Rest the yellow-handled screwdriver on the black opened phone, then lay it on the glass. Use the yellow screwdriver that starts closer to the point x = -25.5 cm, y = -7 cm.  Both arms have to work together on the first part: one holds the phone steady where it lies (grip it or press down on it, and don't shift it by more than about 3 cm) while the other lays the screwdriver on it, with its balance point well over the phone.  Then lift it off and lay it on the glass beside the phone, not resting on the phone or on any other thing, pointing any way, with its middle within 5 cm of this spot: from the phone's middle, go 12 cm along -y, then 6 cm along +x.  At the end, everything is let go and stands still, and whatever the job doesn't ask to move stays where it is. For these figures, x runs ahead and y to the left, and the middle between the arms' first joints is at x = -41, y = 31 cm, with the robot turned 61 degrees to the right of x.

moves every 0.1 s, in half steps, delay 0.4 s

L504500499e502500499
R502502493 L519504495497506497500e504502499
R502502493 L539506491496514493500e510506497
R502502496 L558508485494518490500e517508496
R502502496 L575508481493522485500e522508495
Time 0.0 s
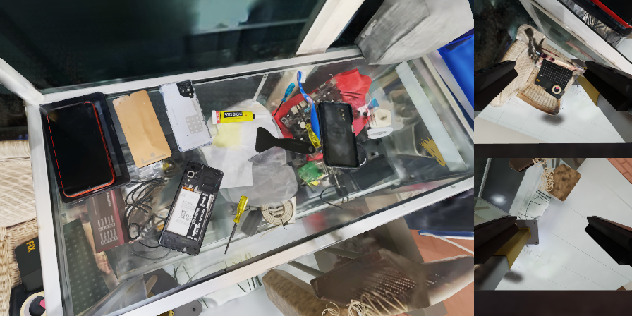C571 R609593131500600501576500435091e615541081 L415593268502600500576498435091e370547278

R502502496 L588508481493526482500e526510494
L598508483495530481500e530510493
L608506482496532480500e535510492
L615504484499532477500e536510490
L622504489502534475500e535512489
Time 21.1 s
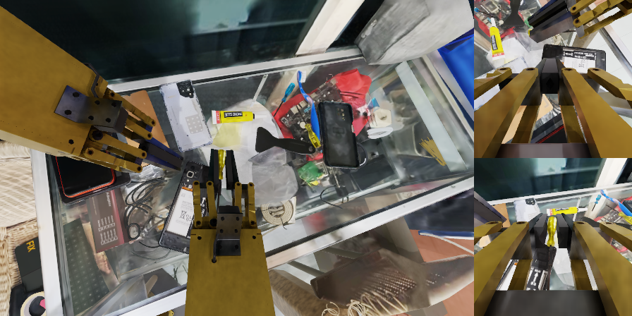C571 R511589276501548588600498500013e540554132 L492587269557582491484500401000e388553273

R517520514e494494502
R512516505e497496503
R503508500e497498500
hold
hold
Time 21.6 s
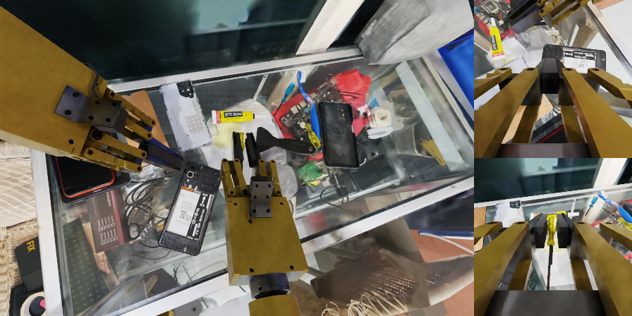C571 R521593285498546589600500502013e537551134 L492587269557582491484500401000e388553273

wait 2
R500512500 L500498500500500500540
R500524500 L500500500500500500540
R500528500 L500500500500500500540
R499520498 L500500500500500500533
R499516498 L500500500500500500519
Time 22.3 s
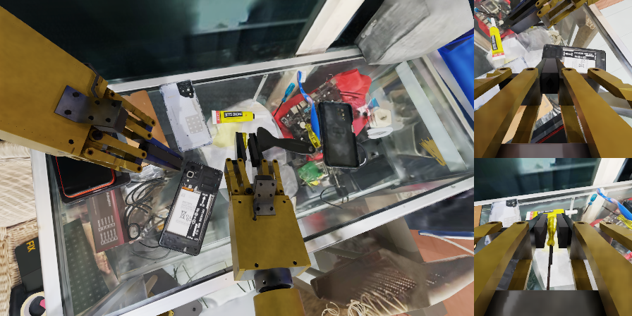C571 R522595286498546589600501502013e537551134 L492587269557582491484500401004e388553273

R500512500 L499500498500500500509
R500510500
R500504500500500500518
R500502500500500500518
R500500500500500500516
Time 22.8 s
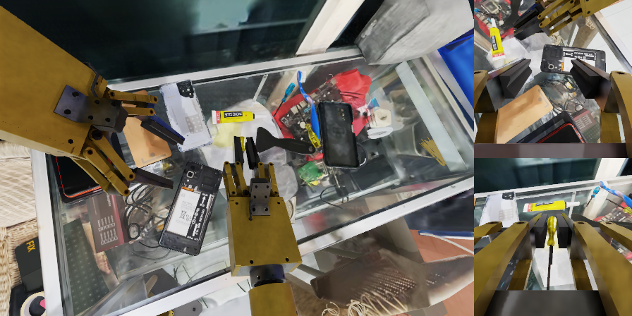C571 R522600286498547588600501502013e536550134 L492587269557582491484500401058e388553273

hold
hold
hold
hold
R500488500 L501494502
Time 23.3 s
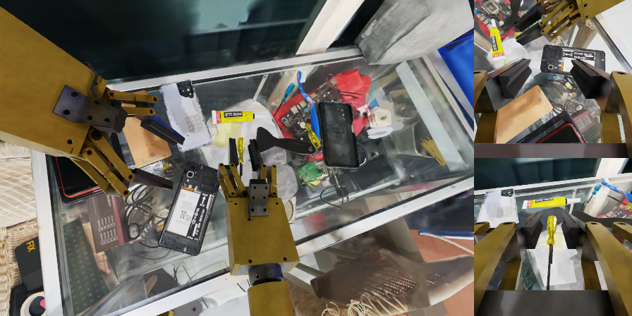C571 R522601286498547588600501502029e536550134 L492587269557582491484500401059e388553273

R500478500 L500488500
R501472502e513492502 L500486500
R500476500e515490503 L500488500
R504476502 L501488502
R504478502 L501490502
R501476502502500499531 L500488500
R501472502502500499531 L500484500
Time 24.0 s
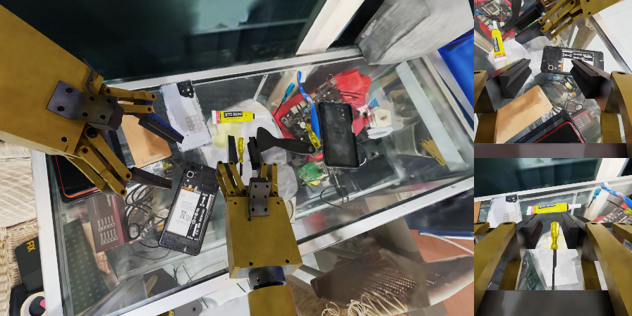C571 R521597285498547588600502502029e537550134 L492585269557582491484500401059e389552274

R500470500500500500521 L502480499
R501468502 L502480499
R501466502 L503480500
R500476500 L501486502
R500488500e510490502 L500492500
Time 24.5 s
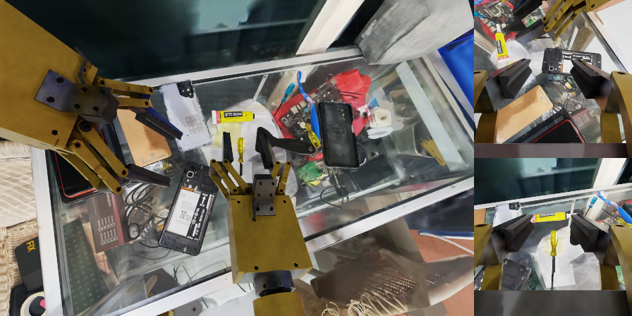C571 R521592285498547588600501502057e539549135 L492581270557582491484500401059e390550274

Re510490502
R504498502
hold
hold
hold
